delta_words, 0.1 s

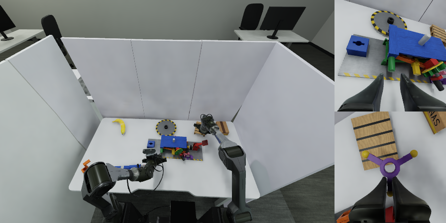R 266 852 580, 12 95 28, 87 4 -49, 8. L -59 835 394, 24 62 75, 96 -28 -7, 26. Camera 944, 0 73 68, 100 0 0

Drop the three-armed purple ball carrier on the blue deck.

R left 73 up 47 near 5 tipaway 3 ccw 16 tipleft 1 close 8 L right 0 close 1
